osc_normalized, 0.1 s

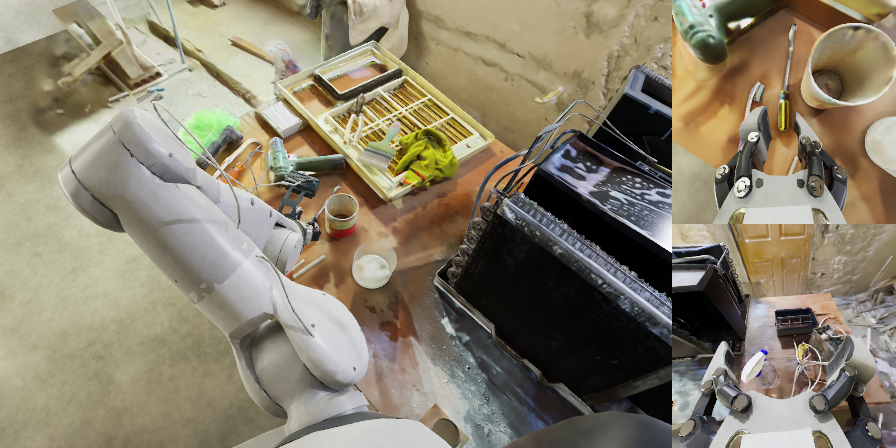R 457 -349 401, 93 26 -27, 26 -96 -1, 126. L 113 621 49, 43 56 -71, 75 -66 -6, 32. Camera -22 79 865, 20 52 -83, 93 -36 0

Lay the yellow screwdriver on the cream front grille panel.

[0.000, 0.000, 0.000, 0.000, 0.000, 0.000, -1.00, 0.008, 0.000, -0.032, 0.004, -0.003, -0.013, 0.41]
